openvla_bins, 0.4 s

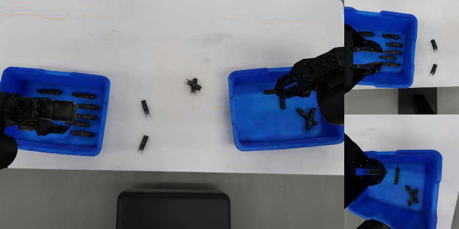R 319 -72 792, -17 18 97, 16 98 -15, 14. L -311 19 784, 15 15 98, -4 99 -14, 27. Camera 851, 0 -14 -99

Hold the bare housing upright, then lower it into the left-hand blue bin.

97 131 115 129 129 109 0 161 128 115 129 148 100 78
